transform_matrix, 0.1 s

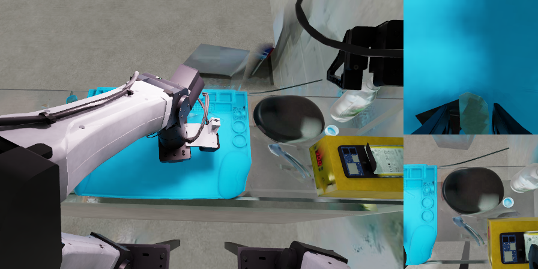R 275 -225 303, 46 1 -89, -1 -100 -2, 98. L 255 71 27, 2 0 -100, -99 -13 -2, 36. Camera 64 5 550, 41 1 -91, 3 -100 0
right matrix: 0.887 -0.014 0.462 0.275 -0.022 -1.000 0.013 -0.225 0.461 -0.021 -0.887 0.303; gripper: 0.098
left matrix: 0.132 -0.991 0.023 0.255 -0.991 -0.132 -0.003 0.071 0.006 -0.022 -1.000 0.027; gripper: 0.036

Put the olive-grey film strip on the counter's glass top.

left matrix: 0.131 -0.991 0.002 0.253 -0.991 -0.131 0.009 0.072 -0.009 -0.004 -1.000 0.021
